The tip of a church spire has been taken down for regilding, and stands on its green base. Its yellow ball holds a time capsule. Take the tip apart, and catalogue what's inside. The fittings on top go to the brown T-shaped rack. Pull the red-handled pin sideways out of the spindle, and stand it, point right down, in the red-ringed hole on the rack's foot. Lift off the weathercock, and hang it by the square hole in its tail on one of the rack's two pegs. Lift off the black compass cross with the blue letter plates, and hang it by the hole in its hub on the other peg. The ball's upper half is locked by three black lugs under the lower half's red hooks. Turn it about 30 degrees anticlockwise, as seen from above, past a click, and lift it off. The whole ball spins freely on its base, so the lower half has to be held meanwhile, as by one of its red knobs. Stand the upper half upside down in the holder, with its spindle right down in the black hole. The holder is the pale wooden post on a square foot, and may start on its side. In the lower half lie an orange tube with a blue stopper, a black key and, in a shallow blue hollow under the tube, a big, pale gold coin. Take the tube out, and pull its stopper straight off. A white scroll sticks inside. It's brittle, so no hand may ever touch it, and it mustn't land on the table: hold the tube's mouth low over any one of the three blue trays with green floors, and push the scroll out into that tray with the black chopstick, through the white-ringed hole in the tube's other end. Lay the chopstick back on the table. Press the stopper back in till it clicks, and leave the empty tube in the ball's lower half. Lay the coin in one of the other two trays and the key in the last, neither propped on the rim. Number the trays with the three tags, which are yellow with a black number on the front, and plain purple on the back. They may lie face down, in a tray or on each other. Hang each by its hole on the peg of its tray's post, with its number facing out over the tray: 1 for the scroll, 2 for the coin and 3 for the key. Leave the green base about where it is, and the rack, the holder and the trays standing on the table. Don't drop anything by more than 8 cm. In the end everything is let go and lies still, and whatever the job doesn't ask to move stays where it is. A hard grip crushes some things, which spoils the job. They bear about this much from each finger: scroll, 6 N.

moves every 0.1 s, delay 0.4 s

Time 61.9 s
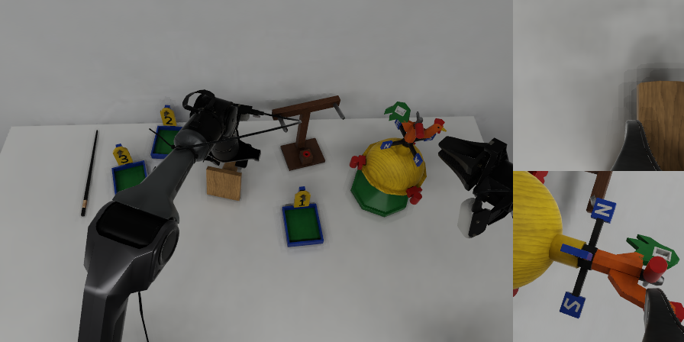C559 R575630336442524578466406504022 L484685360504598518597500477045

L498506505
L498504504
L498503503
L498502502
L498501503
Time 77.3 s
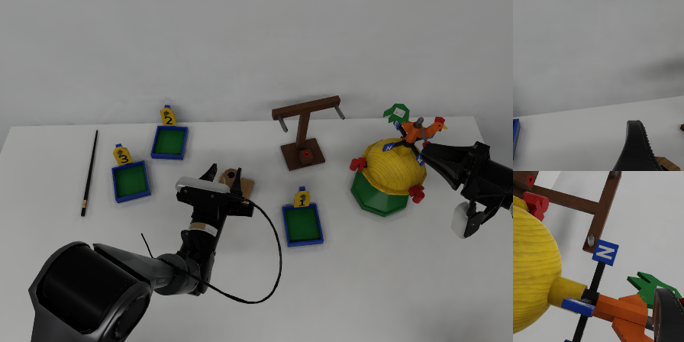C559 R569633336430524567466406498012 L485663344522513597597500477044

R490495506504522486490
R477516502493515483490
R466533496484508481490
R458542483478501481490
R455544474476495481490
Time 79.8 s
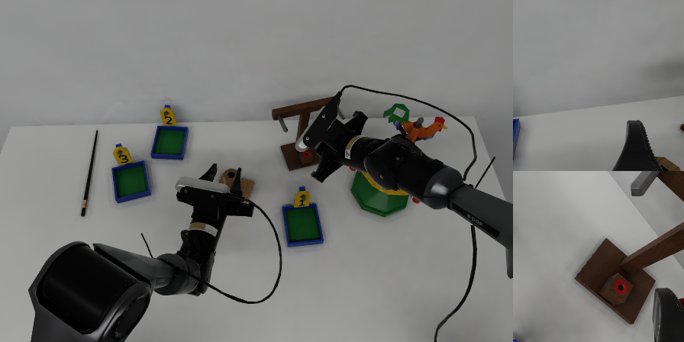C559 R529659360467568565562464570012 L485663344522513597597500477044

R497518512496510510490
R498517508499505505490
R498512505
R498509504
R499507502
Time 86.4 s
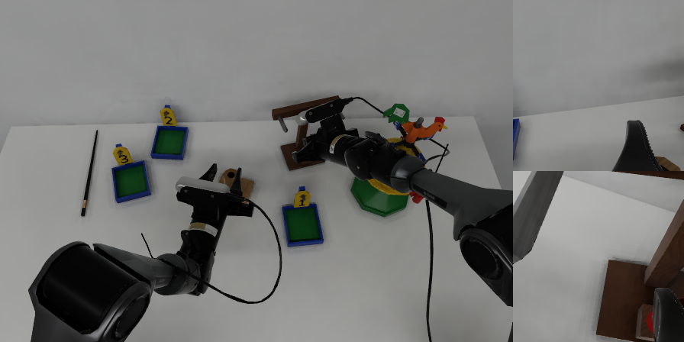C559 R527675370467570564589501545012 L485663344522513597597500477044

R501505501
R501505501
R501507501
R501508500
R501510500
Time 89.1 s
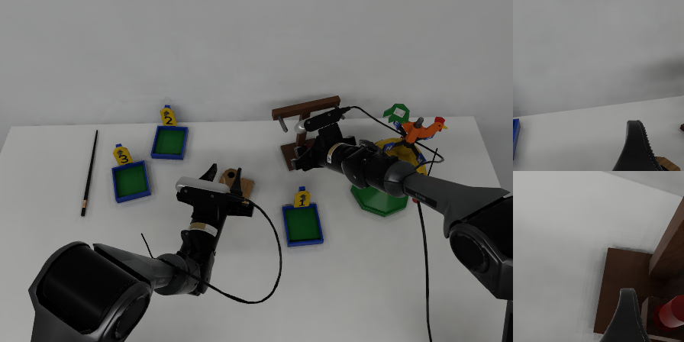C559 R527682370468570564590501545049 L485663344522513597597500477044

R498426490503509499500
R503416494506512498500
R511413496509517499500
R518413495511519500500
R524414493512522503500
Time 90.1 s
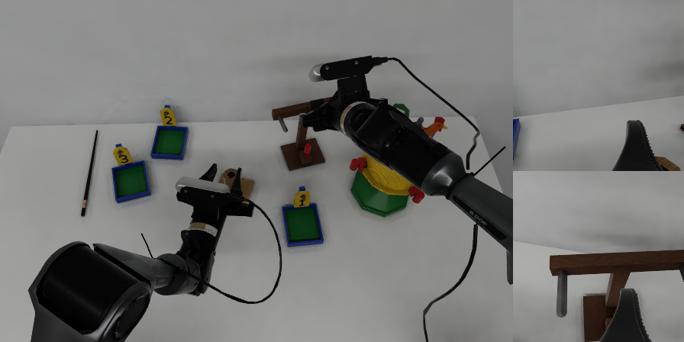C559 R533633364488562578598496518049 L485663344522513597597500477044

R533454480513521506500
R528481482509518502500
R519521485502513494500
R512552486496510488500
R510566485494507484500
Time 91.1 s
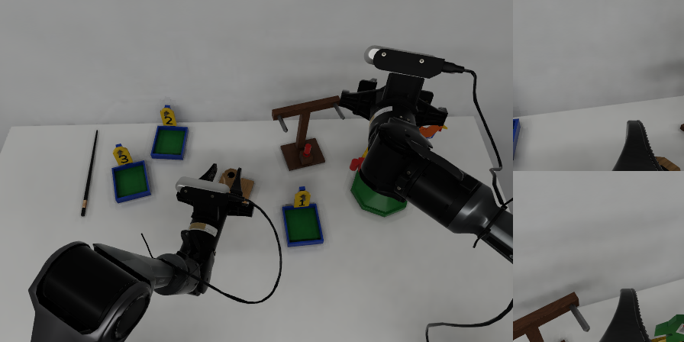C559 R552614353526542587596497473049 L485663344522513597597500477044

R501499499
R501498499
R501498499
R502499499
hold
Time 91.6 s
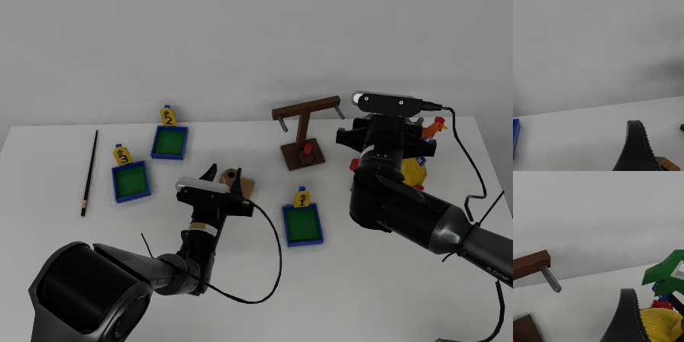C559 R555630349533542585594483471049 L485663344522513597597500477044

hold
hold
hold
hold
R502501503500502500500
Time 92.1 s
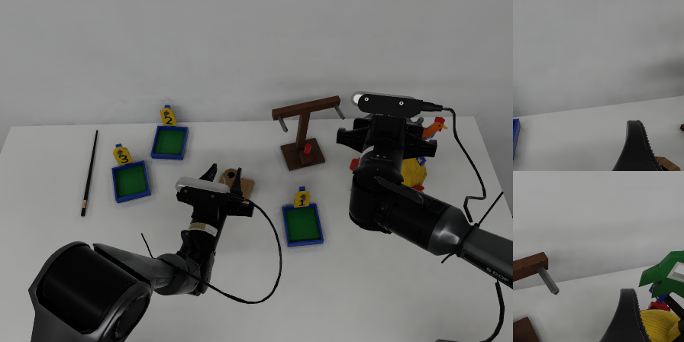C559 R556629349534541585594482470049 L485663344522513597597500477044

R505502505500504500500
R509503510500508500500
R511503515501512500500
R515504518501514501500
R516505518500515501500
R513504514500512501500
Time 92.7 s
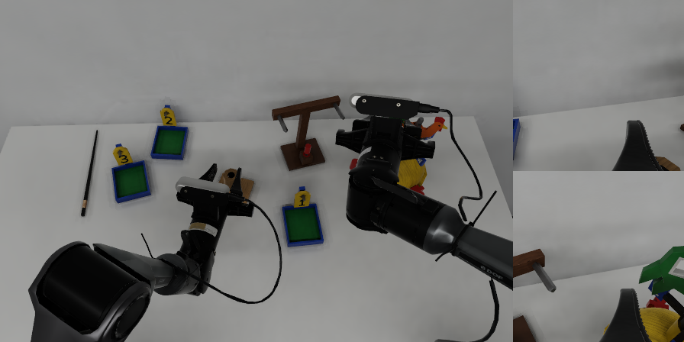C559 R556631350537541584593481469049 L485663344522513597597500477044

R511503510500510502500
R507501505500506502500
R505500502500504502500
R503499501500502502500
R502499500
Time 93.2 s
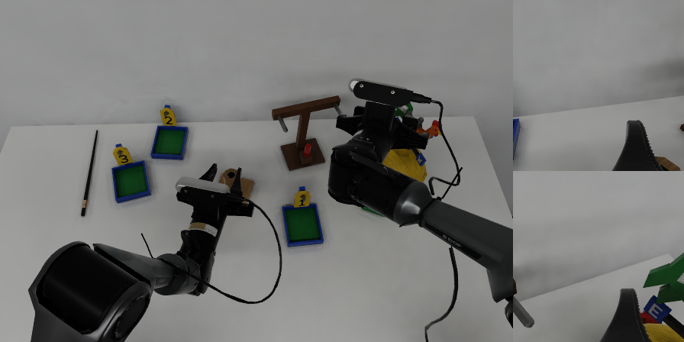C559 R560633356551539577586479454049 L485663344522513597597500477044

R502499501
R502499501
R502499501
hold
hold
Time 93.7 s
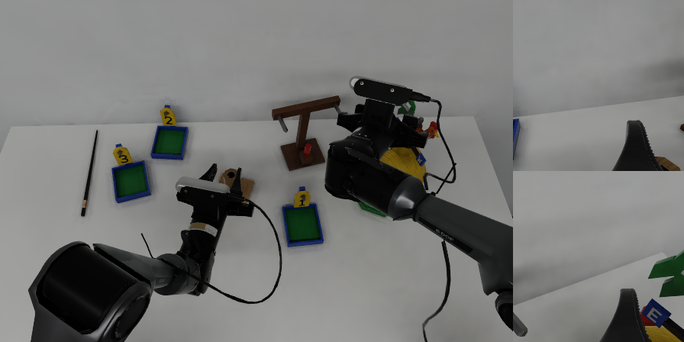C559 R561634357553539575585478451049 L485663344522513597597500477044

hold
hold
R500499500500500500495
R500499500500500500495
R500500500500500500493
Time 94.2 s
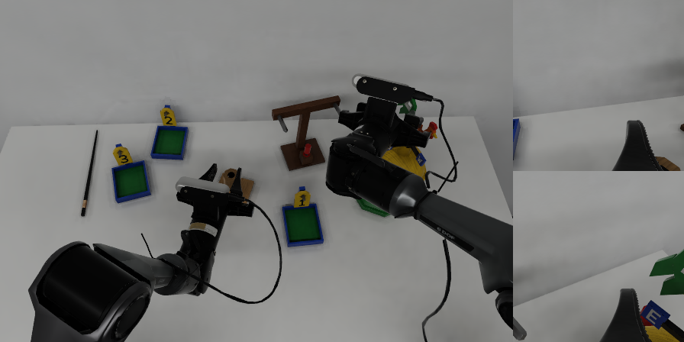C559 R561634357553540575584480450049 L485663344522513597597500477044

R500500500500500500493
R500500500500500500493
R500500500500500500493
R500500500500500500493
R500500500500500500493
R500500500500500500493
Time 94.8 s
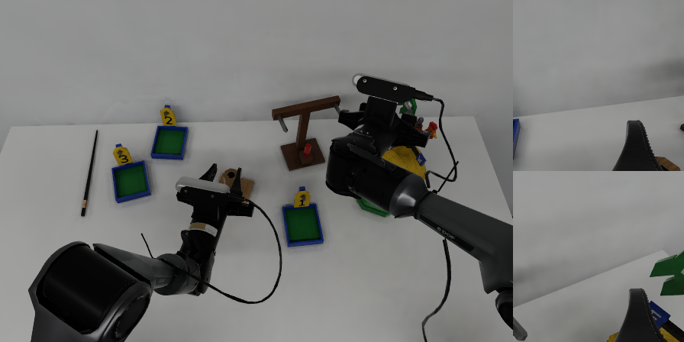C559 R561633357553540575584480450039 L485663344522513597597500477044

R500500500500500500493
R500500500500500500493
R500500500500500500493
R500500500500500500493
R500500500500500500493
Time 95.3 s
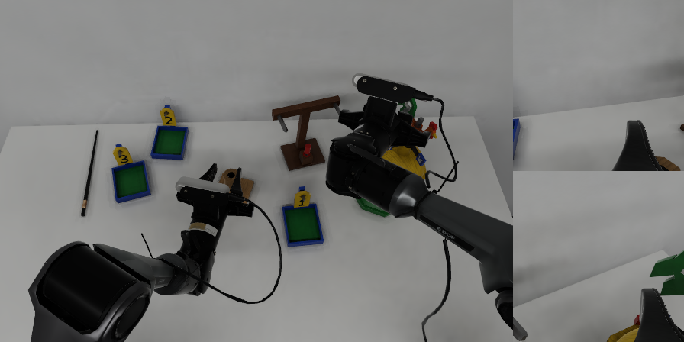C559 R561633357553540575584480450025 L485663344522513597597500477044

R500500500500500500494
R500500500500500500495
R500500500500500500495
R500500500500500500495
hold
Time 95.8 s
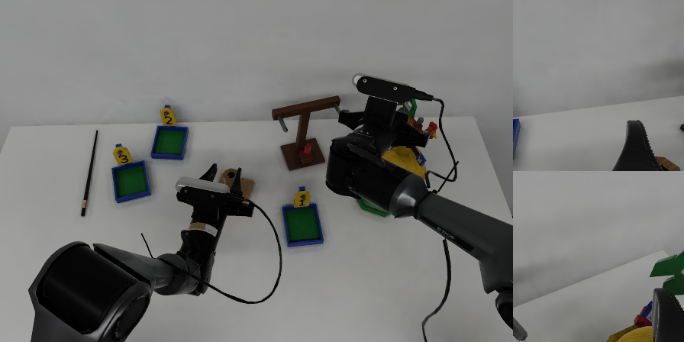C559 R561633357553540575584480450013 L485663344522513597597500477044

hold
hold
hold
R499496499500498500500
R499491499500495499500
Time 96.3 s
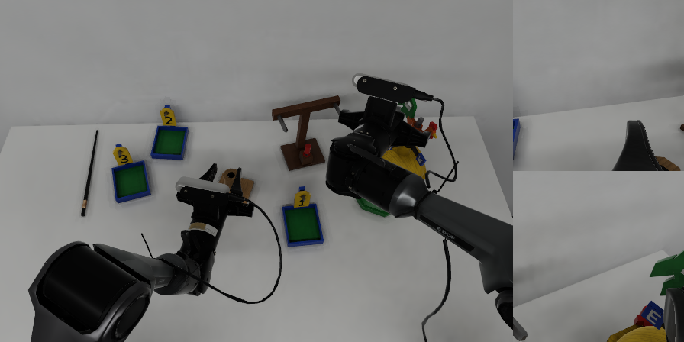C559 R561633357553540575584480450000 L485663344522513597597500477044

R498483497500490500500
R497476495500486500500
R496470495500483500500
R495469495500482499500
R494470495500482499500
R493471495499482499500
R494478495499485499500
R495484496500488499500
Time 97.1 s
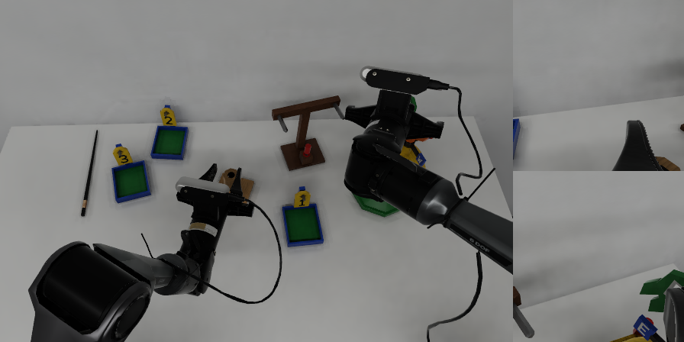C559 R561625356542540581591481462000 L485663344522513597597500477044

R496491498500492499500
R497497498500495499500
R497500499
R497500499
R497500499
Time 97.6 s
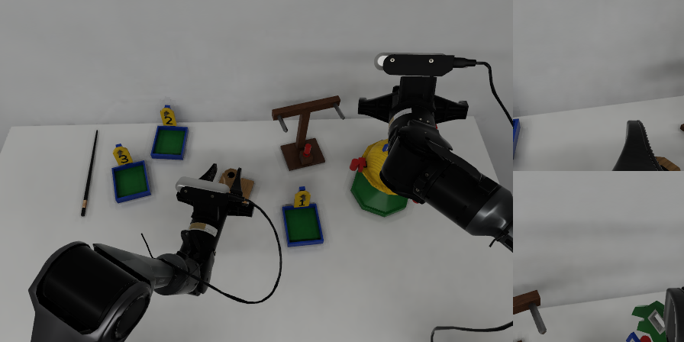C559 R560614354528540588596480479000 L485663344522513597597500477044

R497500499
R498500499
hold
hold
hold
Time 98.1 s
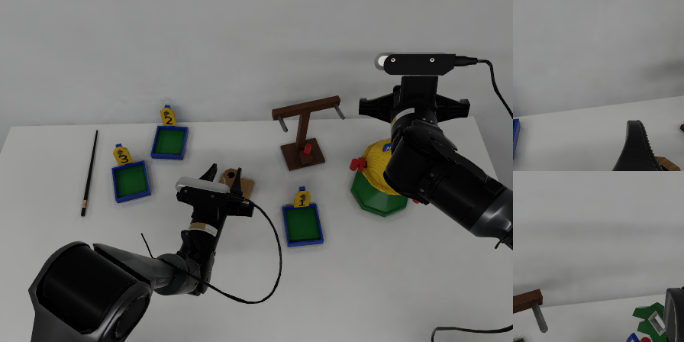C559 R560614354526540588596480481000 L485663344522513597597500477044

hold
R499495491501499501540
R499491483501497502540
R502485468503495503531
R504481457504493504511
R505484460504493504500
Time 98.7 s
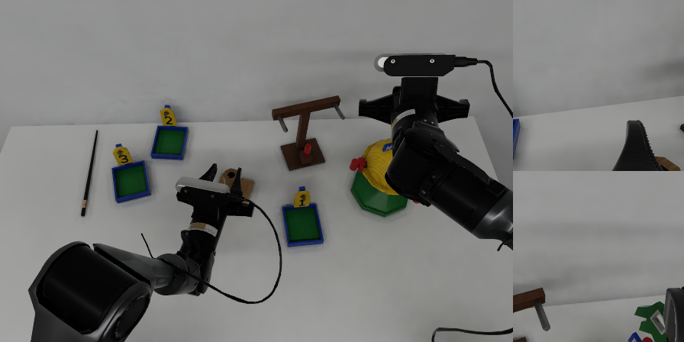C559 R560614354525540588596480482007 L485663344522513597597500477044

R505489468503495503500
R502496483501497501500
R500500493
R500501498
hold
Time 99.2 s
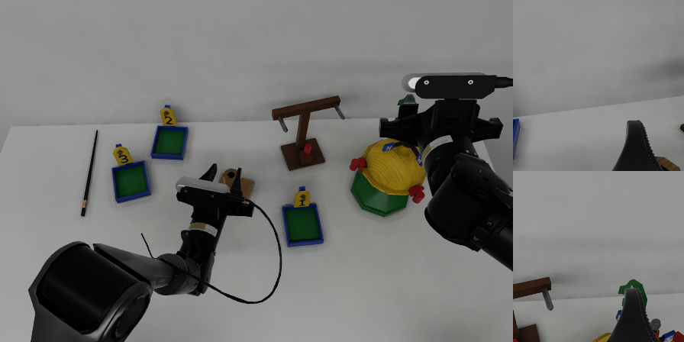C559 R562607340516536592598485489044 L485663344522513597597500477044

hold
hold
hold
hold
hold
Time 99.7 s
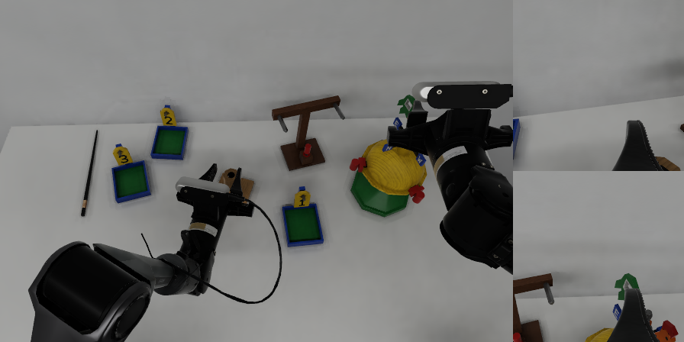C559 R563606337514536592599486491044 L485663344522513597597500477044

R502506501499501503462
R504511502498501505462
R505522504496501510477
R507530505494501515500
R507534506493501516500
R506535507493502515500
R504532508494502509500
R502530510494502504500
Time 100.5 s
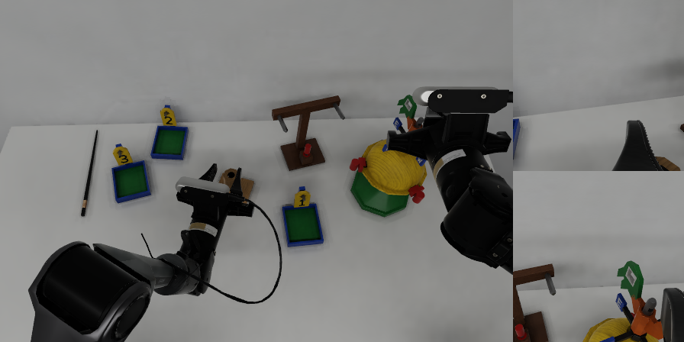C559 R564611338513540591599490490003 L485663344522513597597500477044

R502527510494502500500
R503524510494502499500
R507516508496501499500
R509510507
R511506506499498500500
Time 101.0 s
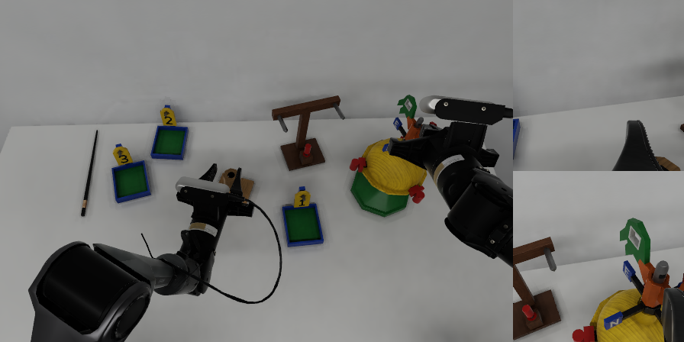C559 R567624340510551586599501488002 L485663344522513597597500477044

R511504505
R511502505500496500500
R511499504500496501500
R510498506501496501500
R510498507501496501500
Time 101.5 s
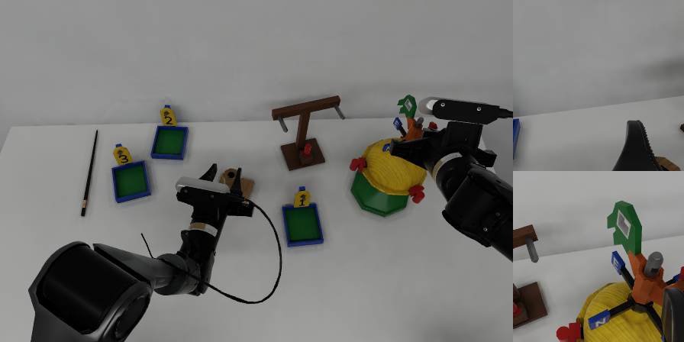C559 R570630342512554583599499486002 L485663344522513597597500477044

R509498509501496501500
R508498510501496500500
R506496510501496500500
R505495510502496501500
R503492505502497501500
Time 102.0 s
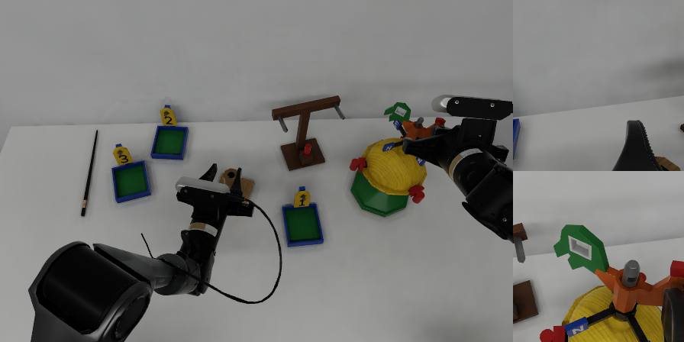C559 R575630344508555583600499491002 L485663344522513597597500477044

R502490500502497501500
R499489497
R498487495
R498489497
R499493499
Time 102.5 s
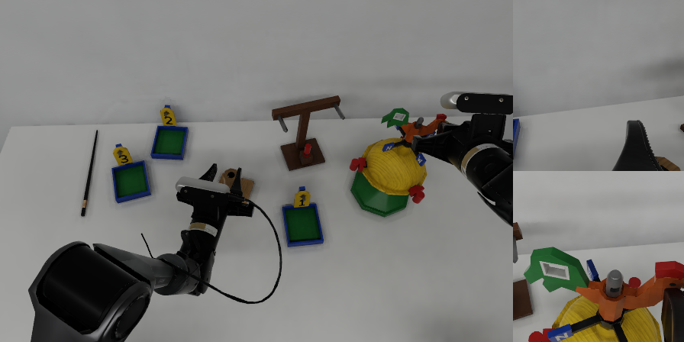C559 R578631346505556583600499495002 L485663344522513597597500477044

R499496500
R499496501
R500496501
R500496501
R500496501
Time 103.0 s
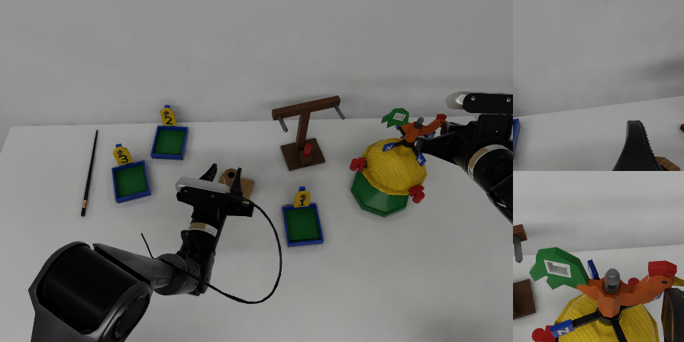C559 R578628344503555584600500496002 L485663344522513597597500477044

R500496501
R500497501
R500498501
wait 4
R495505497499500498540
R491510495498500496540
R481513491500500492533
R476516489502501487513
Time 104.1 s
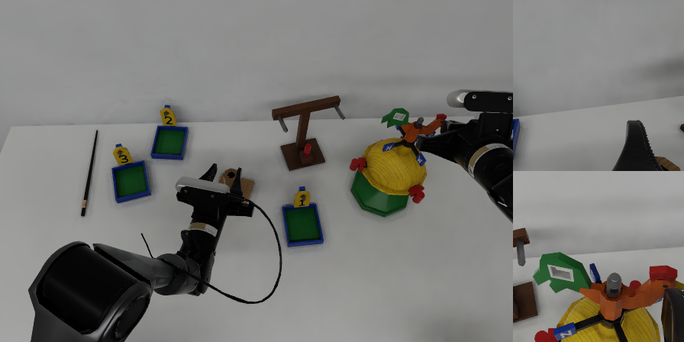C559 R578627345503554584600500496002 L485663344522513597597500477044

R467510497507501487500
R462502507511500488500
R465498513511500491500
R471497514509500494500
R484497510506500497500
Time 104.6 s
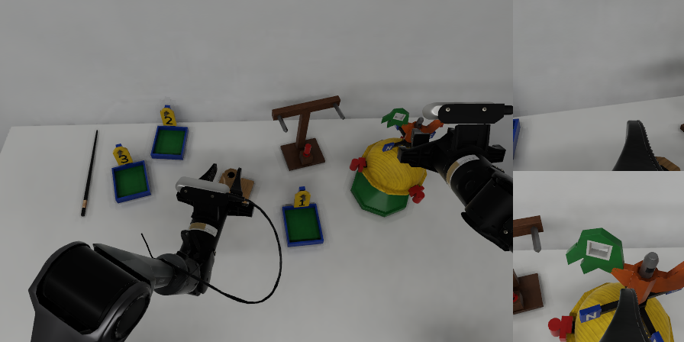C559 R570629341506552585600492498049 L485663344522513597597500477044

R495499506503501498500
R500501503
R501502502
R502503502
R502503502
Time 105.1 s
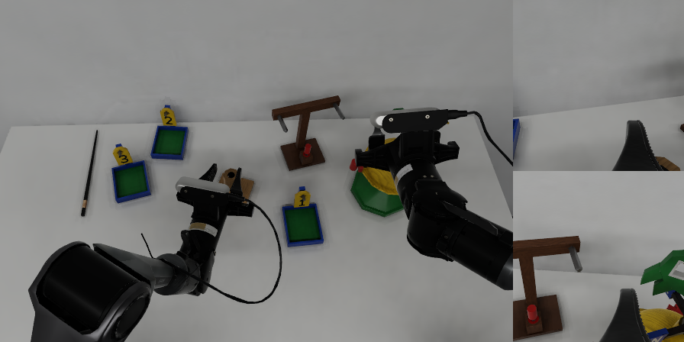C559 R556628344507541591599484500049 L485663344522513597597500477044

R501502502
R501502501
hold
hold
hold
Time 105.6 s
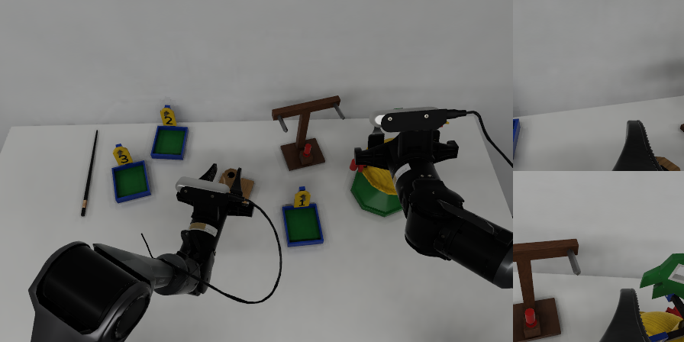C559 R556628345508540591599484499049 L485663344522513597597500477044

R502502503500502500500
R504503506500504500500
R507505512500508500500
R509506517501511500500
R511507519501513500500
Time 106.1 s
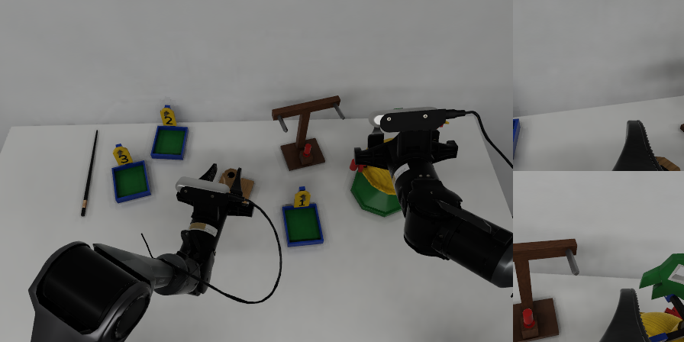C559 R556629345509540591599483498049 L485663344522513597597500477044

R512507520501514500500
R511505516500512500500
R510504512500509500500
R507502506500506500500
R505502502500504501500
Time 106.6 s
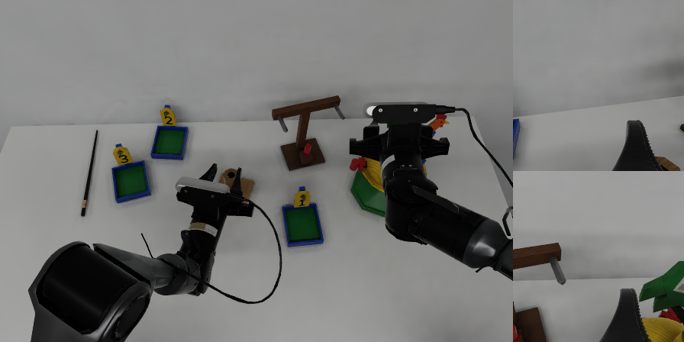C559 R558632351520540590597482486049 L485663344522513597597500477044

R504501500
R503500500
R502500500
R502500500
R502500500
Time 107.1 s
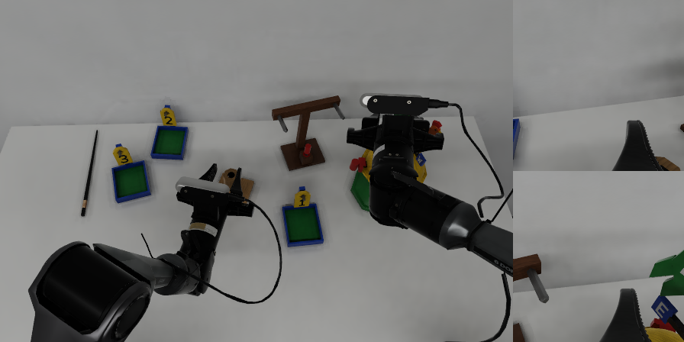C559 R560633355528539588596481478049 L485663344522513597597500477044

hold
hold
hold
hold
hold
R498498496
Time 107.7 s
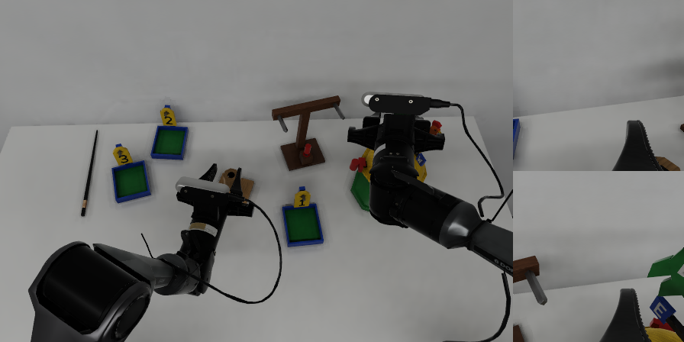C559 R560633355529539587595482476049 L485663344522513597597500477044

R495497492500499499500
R494495485499498500500
R493494479497498500500
R500501477492497501500
R507509479487496501500
R510517481482490504500
R509521482479485507500
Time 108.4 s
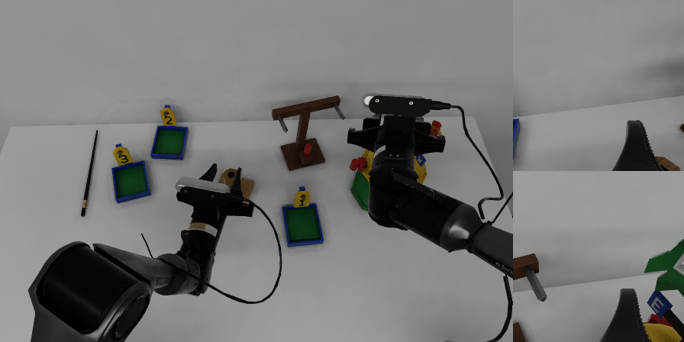C559 R560632353529540587595482476049 L485663344522513597597500477044

R503512484483479511500
R497502485488476514500
R494489491497477514500
R494480495504480513500
R497481500507486509500
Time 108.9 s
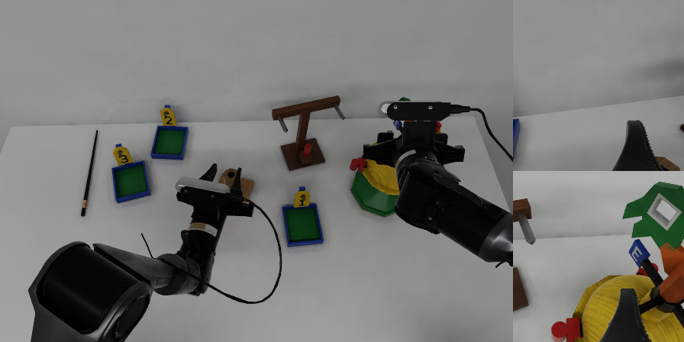C559 R564636345523556580597481485049 L485663344522513597597500477044

R501485502507490505500
R504491503505492502500
R506494503504493501500
R507495504503493501500
R507495505503493501500
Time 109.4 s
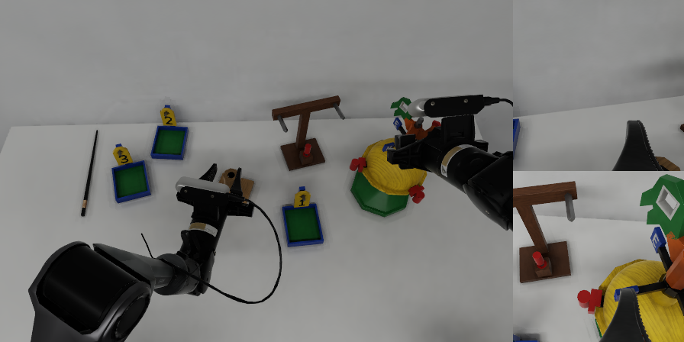C559 R565633342492564576599499512049 L485663344522513597597500477044

R506494507503493501500
R505494509504493500500
R504493511504494500500
R503494512504494500500
R502494511504496500500
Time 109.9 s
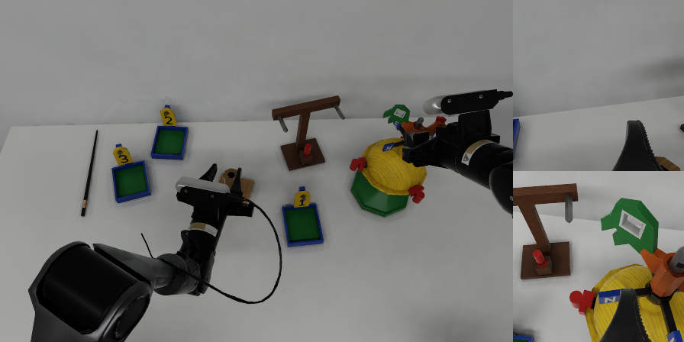C559 R569633343484564575598500520049 L485663344522513597597500477044

R501495509503497500500
R500495507503498501500
R500495505
R500496503
R500496503
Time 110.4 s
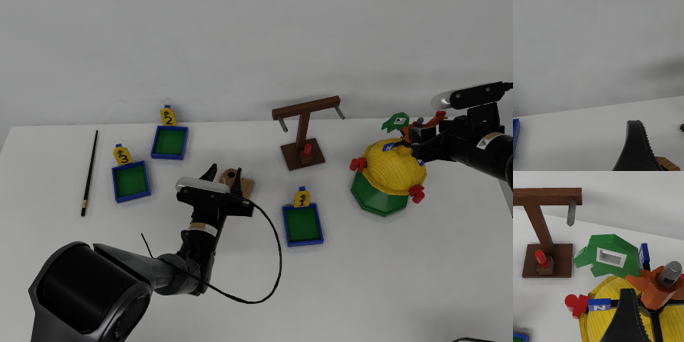C559 R571632346478563574596500528049 L485663344522513597597500477044

R500497503
R500497503
R500497502
R501497502
R501497502
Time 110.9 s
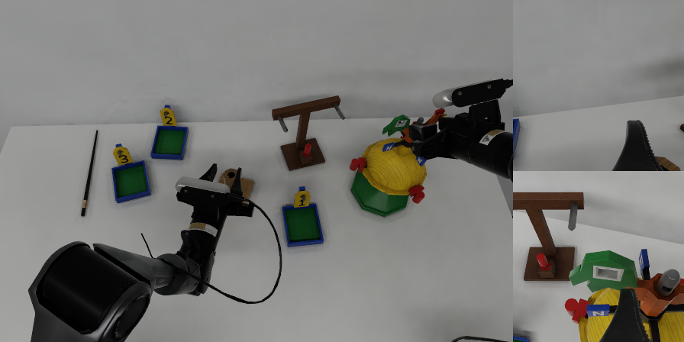C559 R571632347477562575596501529049 L485663344522513597597500477044

R500498502
hold
hold
hold
hold
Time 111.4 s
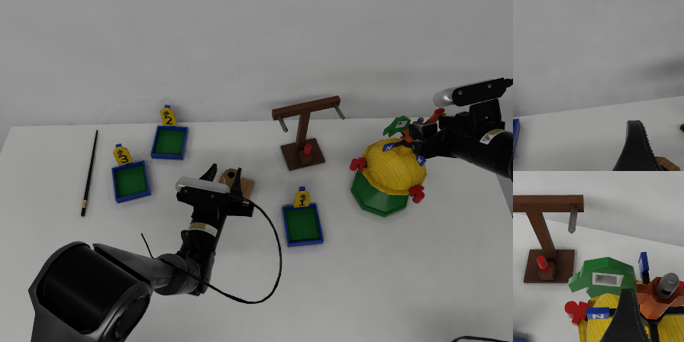C559 R571631347476562575596501530049 L485663344522513597597500477044

R501498496500500500505
R502495493500500499505
R499494488503500499500
R497492484506499499500
R491499483513499499500
R485505485519499499500
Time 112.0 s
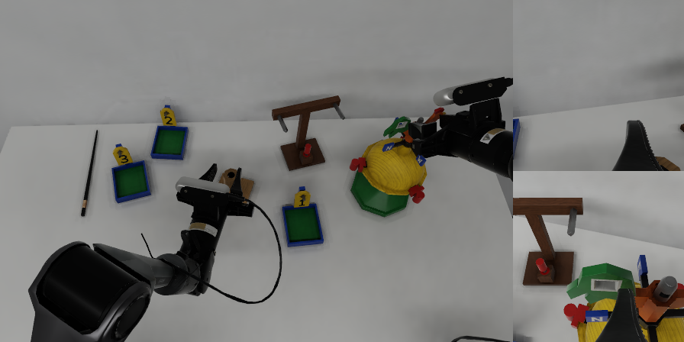C559 R571631348477561576596500529053 L485663344522513597597500477044

R483508490524499497500
R482507494527499497500
R483502498528500496500
R484499500527500496500
R488499500521500496500
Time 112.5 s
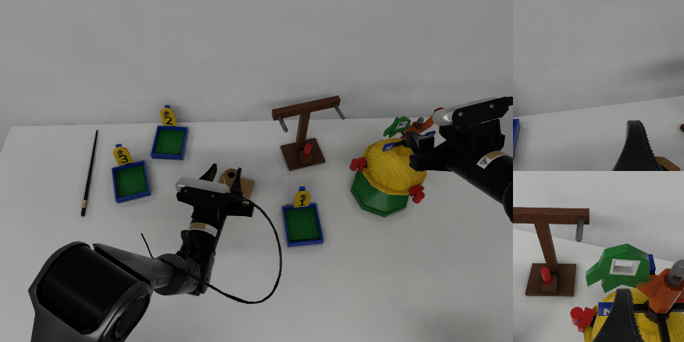C559 R569630343477552582596497529054 L485663344522513597597500477044

R491501498515500497500
R495502497508500498500
R497503497503500498500
R498504497
R499506497
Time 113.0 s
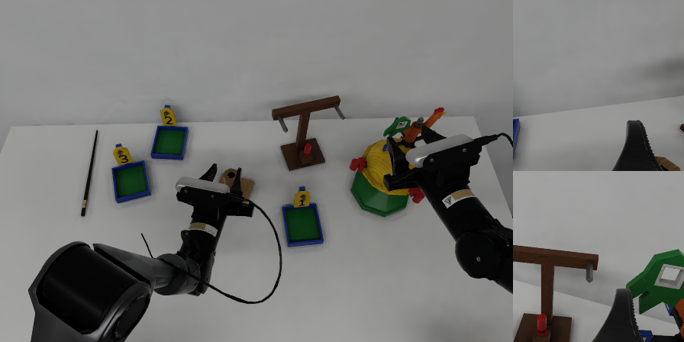C559 R562631343477517596595484526054 L485663344522513597597500477044

R500506498
R499506498
R499505498
R500503498
hold
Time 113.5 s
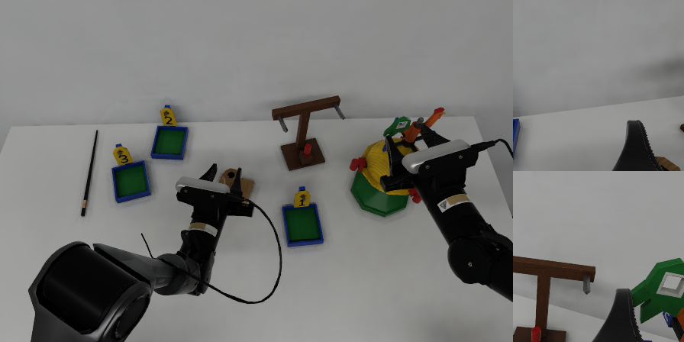C559 R561630343478512597595482524054 L485663344522513597597500477044

hold
hold
hold
R500499502
R500499504
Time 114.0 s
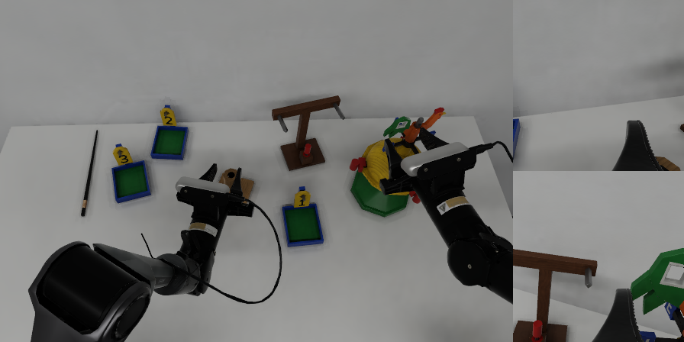C559 R561632342478513597595481525054 L485663344522513597597500477044

R499499507
R498499511
R497497514
R497496515502500501500
R497496515
R497496515
R498495512
R499495510
R500494507
